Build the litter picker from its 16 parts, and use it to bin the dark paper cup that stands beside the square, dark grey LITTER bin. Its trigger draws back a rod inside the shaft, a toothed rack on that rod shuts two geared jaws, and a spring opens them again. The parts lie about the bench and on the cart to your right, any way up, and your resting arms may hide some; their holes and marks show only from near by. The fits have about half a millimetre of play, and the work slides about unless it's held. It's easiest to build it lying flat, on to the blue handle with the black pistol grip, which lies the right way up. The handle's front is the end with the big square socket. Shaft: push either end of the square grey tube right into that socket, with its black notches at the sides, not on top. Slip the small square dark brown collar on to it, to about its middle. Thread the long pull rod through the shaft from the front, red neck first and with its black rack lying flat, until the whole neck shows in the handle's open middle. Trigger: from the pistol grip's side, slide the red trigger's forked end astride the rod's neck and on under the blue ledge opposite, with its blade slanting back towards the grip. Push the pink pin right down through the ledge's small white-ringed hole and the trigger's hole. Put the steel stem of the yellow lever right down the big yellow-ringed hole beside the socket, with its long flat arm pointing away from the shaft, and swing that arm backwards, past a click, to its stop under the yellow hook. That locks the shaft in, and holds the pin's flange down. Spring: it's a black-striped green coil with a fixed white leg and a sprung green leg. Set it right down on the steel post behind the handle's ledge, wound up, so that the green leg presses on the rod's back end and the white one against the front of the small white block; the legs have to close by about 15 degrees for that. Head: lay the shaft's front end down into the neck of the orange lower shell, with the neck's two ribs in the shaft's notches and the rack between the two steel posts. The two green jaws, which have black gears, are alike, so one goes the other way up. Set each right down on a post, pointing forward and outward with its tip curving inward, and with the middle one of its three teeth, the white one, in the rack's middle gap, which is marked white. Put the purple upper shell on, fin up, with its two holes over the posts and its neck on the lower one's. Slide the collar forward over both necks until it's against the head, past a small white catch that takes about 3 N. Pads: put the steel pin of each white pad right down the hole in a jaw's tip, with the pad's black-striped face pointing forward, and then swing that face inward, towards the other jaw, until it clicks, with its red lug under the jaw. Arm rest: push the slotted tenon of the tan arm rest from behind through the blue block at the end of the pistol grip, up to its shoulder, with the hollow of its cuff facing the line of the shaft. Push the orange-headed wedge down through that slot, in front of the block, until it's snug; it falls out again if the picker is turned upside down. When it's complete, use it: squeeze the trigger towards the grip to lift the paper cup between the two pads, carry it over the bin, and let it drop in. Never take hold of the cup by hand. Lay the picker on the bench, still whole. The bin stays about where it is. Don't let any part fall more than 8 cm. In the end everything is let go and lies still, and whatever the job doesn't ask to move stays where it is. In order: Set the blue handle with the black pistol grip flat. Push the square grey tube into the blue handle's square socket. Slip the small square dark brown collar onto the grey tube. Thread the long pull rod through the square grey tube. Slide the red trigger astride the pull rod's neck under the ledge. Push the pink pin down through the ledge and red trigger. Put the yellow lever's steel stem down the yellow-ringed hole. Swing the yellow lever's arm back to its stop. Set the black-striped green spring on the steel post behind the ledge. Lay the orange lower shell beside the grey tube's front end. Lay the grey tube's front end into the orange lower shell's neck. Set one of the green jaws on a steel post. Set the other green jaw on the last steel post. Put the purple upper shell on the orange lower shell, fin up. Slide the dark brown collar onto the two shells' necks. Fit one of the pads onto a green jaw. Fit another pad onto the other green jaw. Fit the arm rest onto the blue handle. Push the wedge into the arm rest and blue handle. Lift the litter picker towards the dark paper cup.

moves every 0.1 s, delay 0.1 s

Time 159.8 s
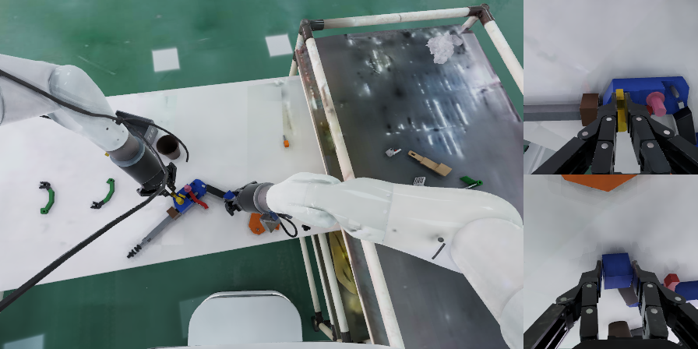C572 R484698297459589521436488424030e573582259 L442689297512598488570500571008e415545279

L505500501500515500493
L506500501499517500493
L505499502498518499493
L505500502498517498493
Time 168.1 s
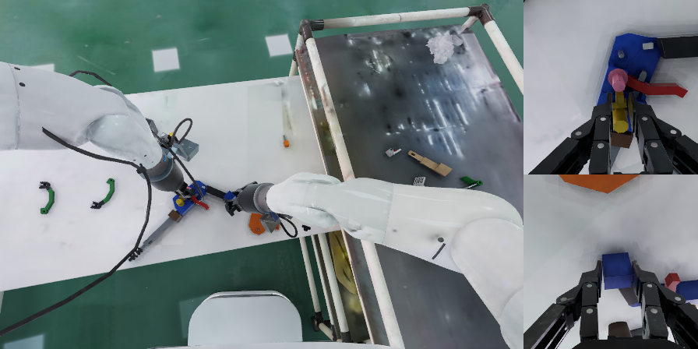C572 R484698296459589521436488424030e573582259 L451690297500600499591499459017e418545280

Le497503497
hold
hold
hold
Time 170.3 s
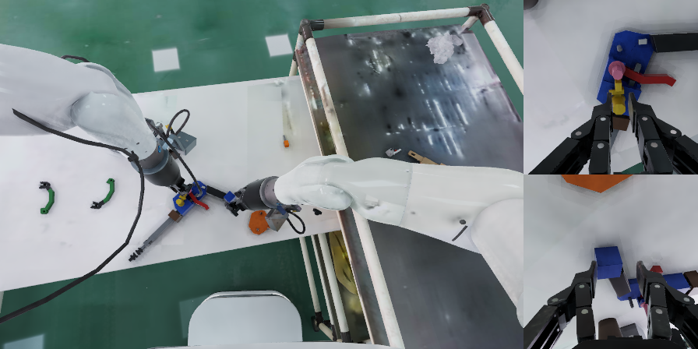C572 R487691293456589511442481421041e578574266 L451681297500600498591499459017e415541280

R547466505493491497500
R554467505495491495500
R554466506496492495500
R555467503497492495500
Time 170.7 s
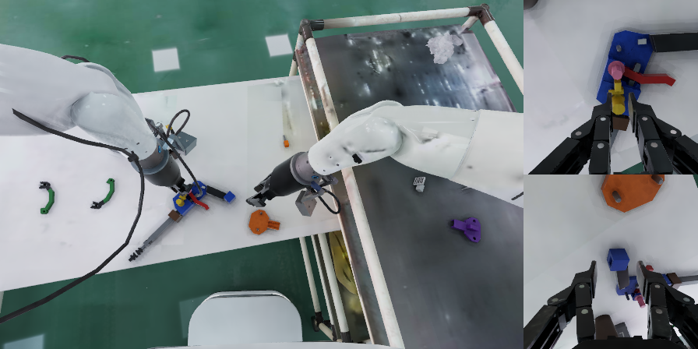C572 R504678293459591497453476415041e588558273 L451681297500600498591499459017e415541280

R554466504498493495500
R554466503499493495500
R553466503499493495500
R553466503500494495500 Le497505497
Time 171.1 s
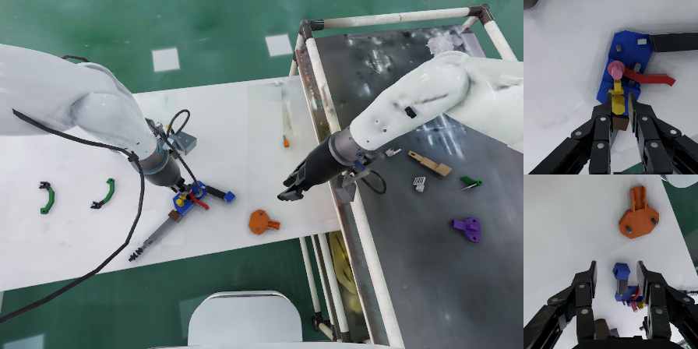C572 R525664294466593490463477410041e597546274 L451681297500600498591499459017e415541280

R553465503500494495500 Le497505497
R553466502501494495500
R553466502501494495500e518479488
R555472501501493493500
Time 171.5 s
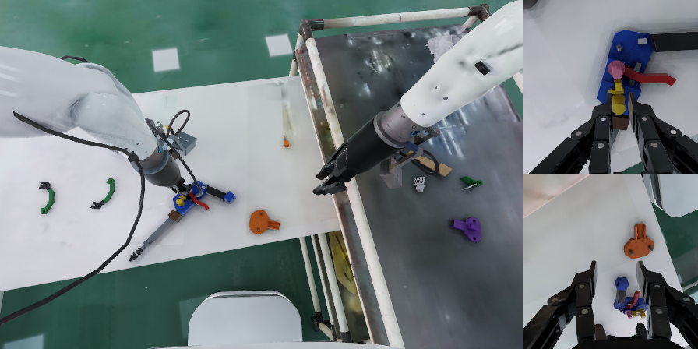C572 R545651295473596488471480406041e604536271 L451681297500600498591499459017e414542280

R557478501502494492500
R560489501502492489500
R564497500501491486500
R564506500500490484500
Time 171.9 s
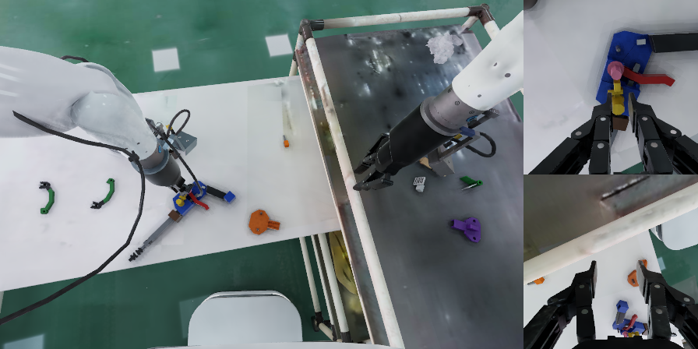C572 R568644296487598488480486403041e608529269 L451681297500600498591499459017e414542280

R563511500500490482500
R563516499499490479500e488495513
R562517499498489478500e483498517
R560516504499488477500
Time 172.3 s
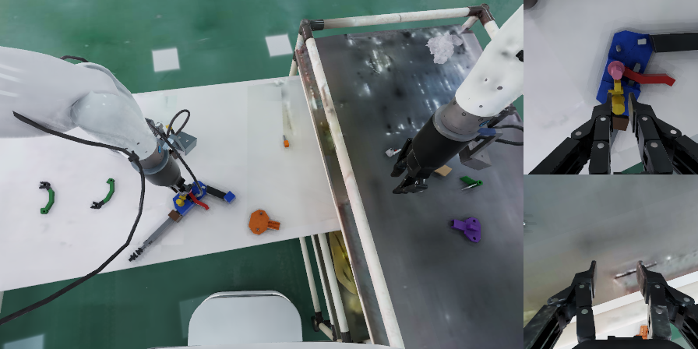C572 R594649296516598487490489401041e605528272 L451681297500600498591499459017e414542280

R560517504499488475500
R559519500499487474500
R559519499500486474500
R559519499501484475500e476532508
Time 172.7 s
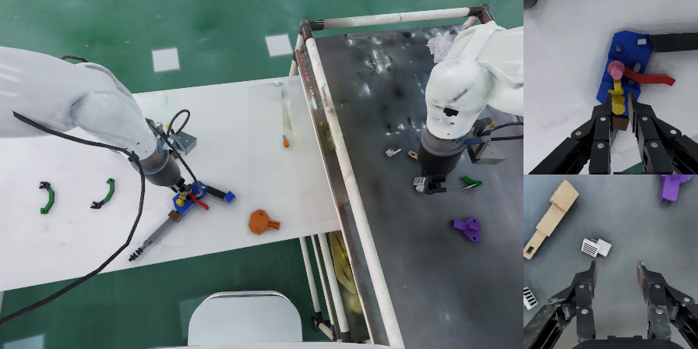C572 R620655298551586494501492400041e596535278 L451681297500600498591499459017e414543280

R559519498502483476500e478537502 Le498505497
R553519500503482481500 Le498505497
R550519499503482485500
R539515496502486491500
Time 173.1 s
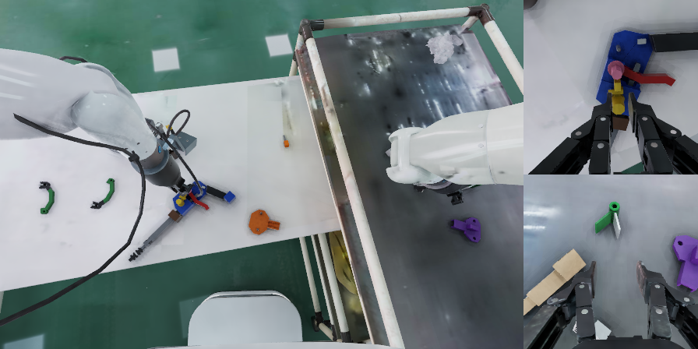C572 R644662300574566513522495402041e590548277 L451681297500600498591499459017e414544279

R528510493501491495500
R514505496500496498500
R506502496
hold
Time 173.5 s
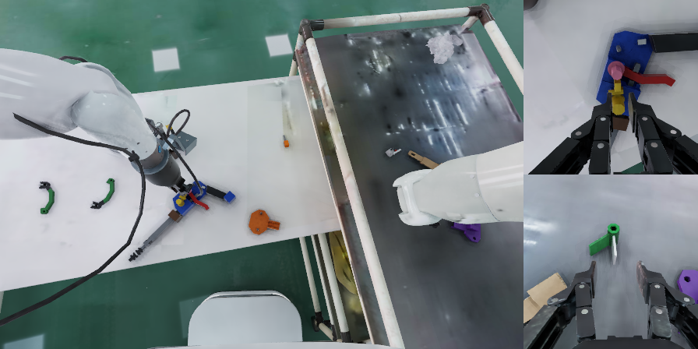C572 R653665299576561522532495405041e593555272 L451681297500600498591499459017e414544279

hold
hold
hold
R505504500501498501483
R510508502502497502483
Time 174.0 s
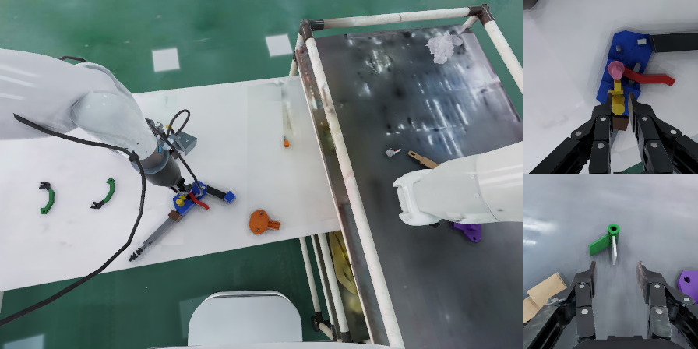C572 R653665300576561523533495406039e594555272 L451681297500600498591499459017e414544279

R513509500501498502488
R512508501501499502500
R509506502501499502500
R507505501
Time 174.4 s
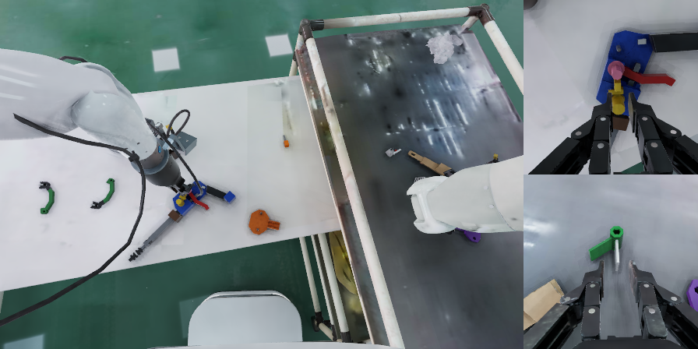C572 R657669301573563527536498407025e597555269 L451681297500600498591499459017e414544279

R506503500501499501500
R504504501
R506505500
R505505502
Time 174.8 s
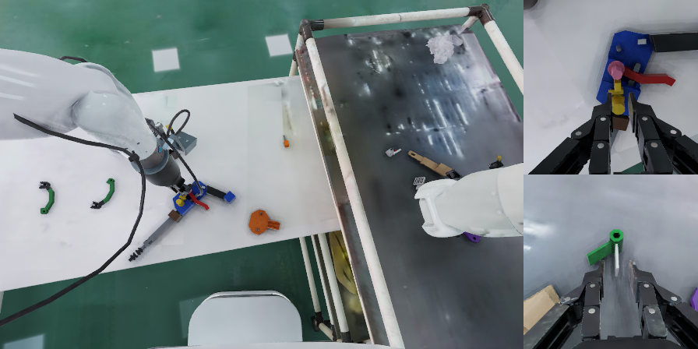C572 R659670301572564528537499407025e599555268 L451681297500600498591499459017e414544279

R503504501500499501500
R501502500500499501475
R501501499500500500475
R500500500500500500485
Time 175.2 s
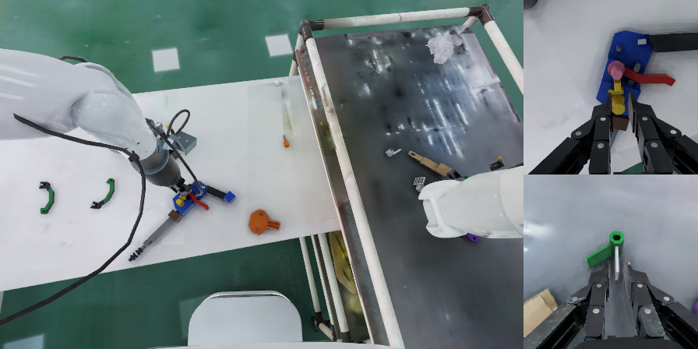C572 R660671302571564529538499407009e600555267 L451681297500600498591499459017e414544279

hold
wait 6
R495493501500504501498 L504498500499504498500
R490486501500508502498 L507497500498508496500
R478470507502515504498 L515493503497516492500
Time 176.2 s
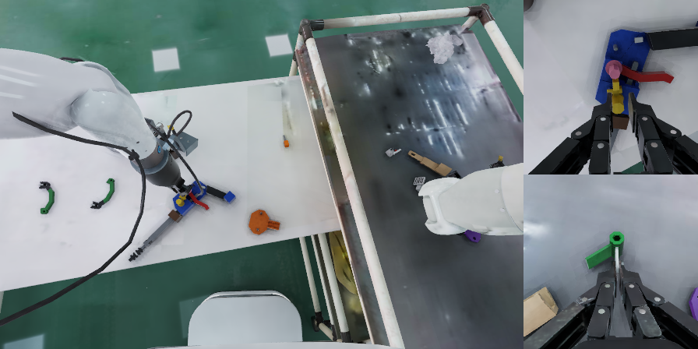C572 R659670301572565525534499406002e599553269 L452681296502600497589497454017e413544279

R469459509502521506498 L521489504497523489500
R457457515506525511498 L527486505499526485523
R451460517509526514498 L529486504501529483523
R448467515511527515498 L530485503505531482517
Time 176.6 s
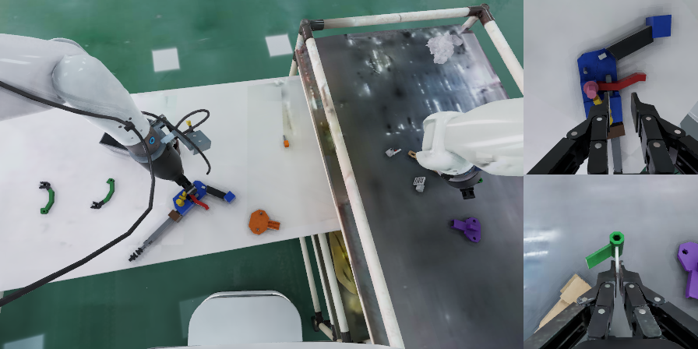C572 R645657302568573507504505400002e597540276 L460676298517598491563483424028e411543277

R447471514512527516498 L533484502508532480505
R445474512511529516498 L534483503513533480500
R445475511510531515498 L534483505517532480500
R442476511509533515498 L533483504520529482500
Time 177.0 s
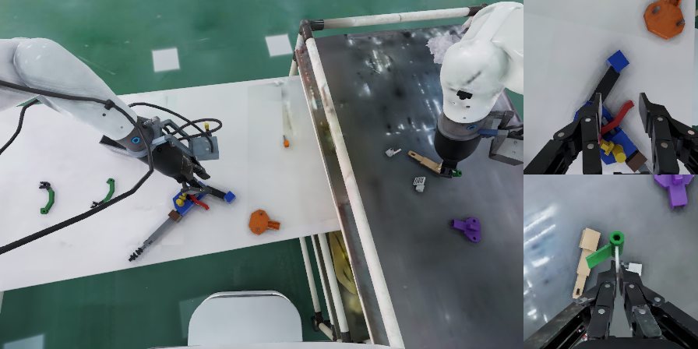C572 R623646306550587494462516409002e596527279 L474670299538592492512487402039e404547272

R438478511507533516498e487476509 L531484504521525484500
R439479509506533516498e488477508 L523488503516518489500
R437479511506533516498 L515492503511510493500
R437481508505533515498 L508496502505504496500
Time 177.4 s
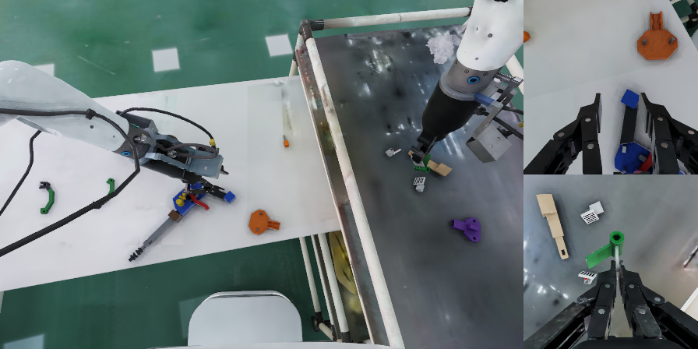C572 R599638309524596485422510439002e592519282 L484665300554584500478514403039e398551264

R438483505504533514498 L503499500
R436487502501533514498 L501499502
R436491501499534514498
R438502499496533513498e499503501
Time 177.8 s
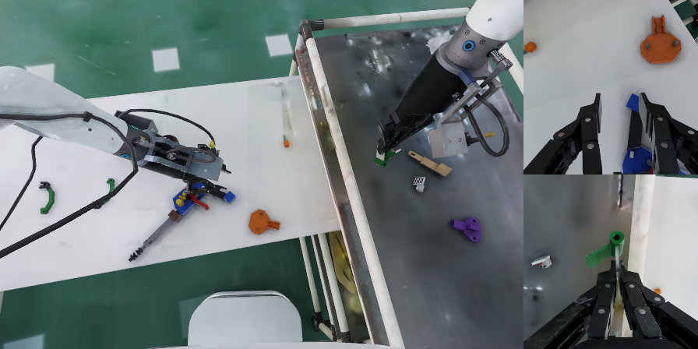C572 R573632311496599484401494484002e592517282 L485664300555583501477517404039e397552263

R441512498495530512498e500509501 L502499501
R446521498494528510498
R448526495492525510498
R451529493490524509498
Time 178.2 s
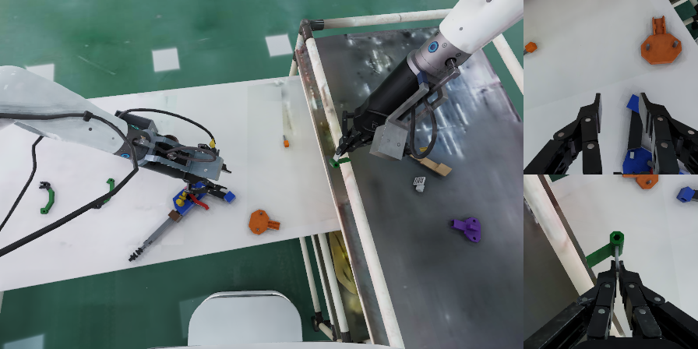C572 R550637310474595484406479528002e592522282 L485664301556583501477517404039e397552263

R451530493490523509498
R450531492490522509498
R452531491489522508498
R453531490488521508498
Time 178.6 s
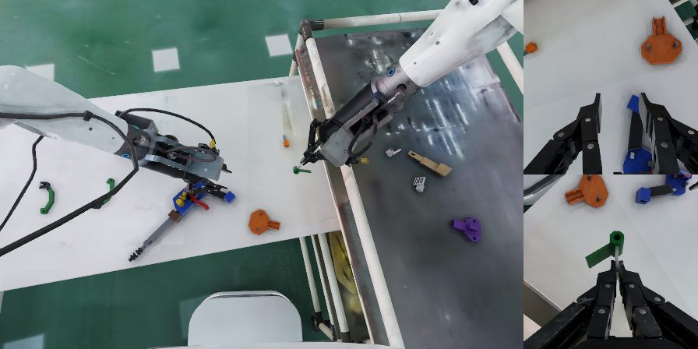C572 R533647308459590483421475556002e590532282 L485664301556583501477517404039e397552263

R453531490488520508498
R454533489489520508498
R453533489489520508498
R457532489490520507498
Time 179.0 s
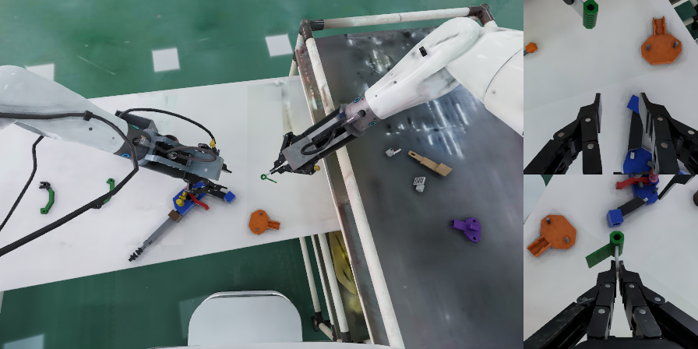C572 R512660305443581484448479583002e586548280 L485664301556583501477517404039e397552263

R459530490491519507498
R470522492493514506498
R481517494495510504498
R490508497497505502498
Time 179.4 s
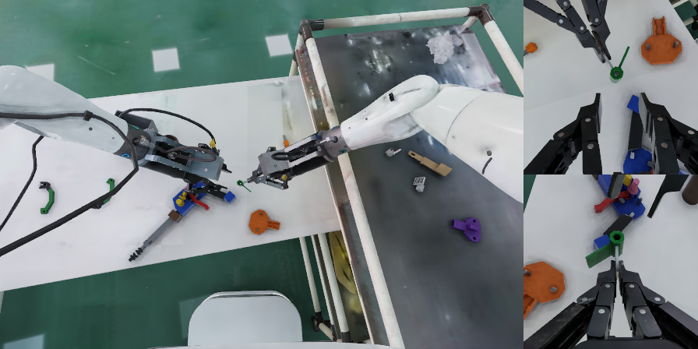C572 R499671302433574490470486594002e584559276 L485664301556583501477517404039e397552263

R496503498
hold
R498499499
R498499499
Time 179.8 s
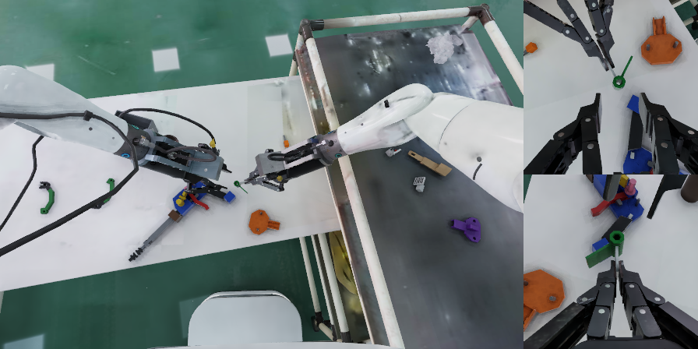C572 R497672302432573491473487595002e583561275 L485664301556583501477517404039e397552263

hold
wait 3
L501503499500500500492
L503506499500500500492
L506510499500500500489
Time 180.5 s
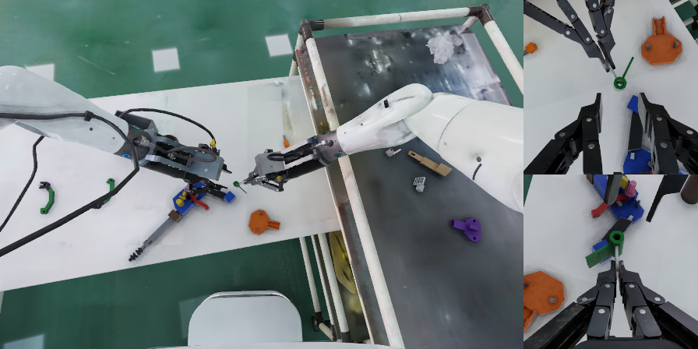C572 R497672302432573491473487595002e583561275 L486664301556583501477516404035e398552263

L507512500500500501494
L505510499
L504508499
L502509499
